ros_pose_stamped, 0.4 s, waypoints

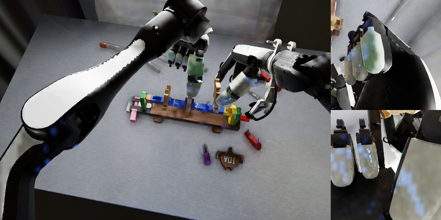R 480 -77 171, -26 83 -50, -90 -2 43, 68, tips 37 121 70, 40 29 81, 24 77 -1, 40 74 -13, 55 71 -26. L 502 -1 148, -59 -33 -74, 79 -2 -62, 89, tips 13 -131 84, 17 -18 93, 15 -74 14, 32 -73 3, 49 -72 -7. Camera 152 16 750, 40 6 -92, 14 -99 0
right_pose: {position: {x: 0.4802, y: -0.0766, z: 0.1713}, orientation: {x: -0.541, y: 0.675, z: 0.467, w: 0.184}}
right_gripper: {position: 0.0683}
right_thumb: {thumb_x: 0.0371, thumb_y: 0.1205, thumb_z: 0.0700}
right_index: {index_x: 0.0403, index_y: 0.0289, index_z: 0.0813}
right_middle: {middle_x: 0.0239, middle_y: 0.0770, middle_z: -0.0006}
right_ring: {ring_x: 0.0397, ring_y: 0.0741, ring_z: -0.0133}
right_little: {little_x: 0.0549, little_y: 0.0713, little_z: -0.0260}
left_pose: {position: {x: 0.5017, y: -0.0008, z: 0.1476}, orientation: {x: -0.627, y: -0.691, z: 0.341, w: 0.115}}
left_gripper: {position: 0.0887}
left_thumb: {thumb_x: 0.0134, thumb_y: -0.1310, thumb_z: 0.0839}
left_index: {index_x: 0.0174, index_y: -0.0183, index_z: 0.0934}
left_middle: {middle_x: 0.0155, middle_y: -0.0736, middle_z: 0.0135}
left_ring: {ring_x: 0.0320, ring_y: -0.0734, ring_z: 0.0027}
left_little: {little_x: 0.0491, little_y: -0.0724, little_z: -0.0068}

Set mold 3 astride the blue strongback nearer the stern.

right_pose: {position: {x: 0.4834, y: -0.0762, z: 0.1360}, orientation: {x: -0.496, y: 0.692, z: 0.492, w: 0.182}}
right_gripper: {position: 0.0249}
right_thumb: {thumb_x: 0.0371, thumb_y: 0.1208, thumb_z: 0.0700}
right_index: {index_x: 0.0403, index_y: 0.0288, index_z: 0.0813}
right_ring: {ring_x: 0.0396, ring_y: 0.0741, ring_z: -0.0134}
left_pose: {position: {x: 0.5024, y: 0.0014, z: 0.1470}, orientation: {x: -0.625, y: -0.693, z: 0.341, w: 0.114}}
left_gripper: {position: 0.0940}
left_thumb: {thumb_x: 0.0136, thumb_y: -0.1306, thumb_z: 0.0840}
left_index: {index_x: 0.0175, index_y: -0.0186, index_z: 0.0934}
left_ring: {ring_x: 0.0320, ring_y: -0.0734, ring_z: 0.0028}
